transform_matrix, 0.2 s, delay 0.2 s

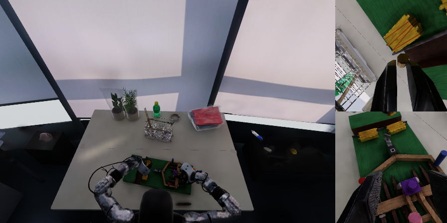R 287 -98 139, 44 75 -50, 86 -51 0, 50. L 372 111 82, 47 -32 -83, -52 66 -55, 11. Camera -104 -17 1073, 69 -1 -73, 2 -100 3
right matrix: 0.255 0.861 0.439 0.287 0.426 -0.508 0.749 -0.098 0.868 -0.004 -0.497 0.139; gripper: 0.050
left matrix: -0.715 -0.520 0.467 0.372 -0.684 0.657 -0.317 0.111 -0.142 -0.546 -0.825 0.082; gripper: 0.011

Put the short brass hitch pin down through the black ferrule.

right matrix: 0.254 0.861 0.439 0.287 0.426 -0.508 0.749 -0.098 0.868 -0.003 -0.496 0.139; gripper: 0.051
left matrix: -0.545 -0.712 0.442 0.365 -0.826 0.367 -0.428 0.083 0.142 -0.599 -0.788 0.093; gripper: 0.000
